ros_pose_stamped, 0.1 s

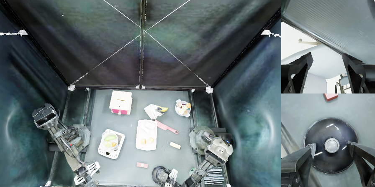R -240 -146 31, 30 50 -81, 87 -49 2, 59. L -245 279 132, -28 -21 -94, 61 -80 0, 55. Camera -203 10 1244, 43 -1 -90, 1 -100 1
right_pose: {position: {x: -0.2399, y: -0.1458, z: 0.0306}, orientation: {x: -0.822, y: -0.482, z: -0.267, w: 0.146}}
right_gripper: {position: 0.0588}
left_pose: {position: {x: -0.2454, y: 0.2788, z: 0.1323}, orientation: {x: 0.933, y: 0.315, z: -0.167, w: 0.054}}
left_gripper: {position: 0.0546}

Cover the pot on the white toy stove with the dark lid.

right_pose: {position: {x: -0.2396, y: -0.1456, z: 0.0307}, orientation: {x: -0.822, y: -0.482, z: -0.267, w: 0.146}}
right_gripper: {position: 0.0184}
left_pose: {position: {x: -0.2454, y: 0.2788, z: 0.1323}, orientation: {x: 0.932, y: 0.316, z: -0.168, w: 0.053}}
left_gripper: {position: 0.0553}
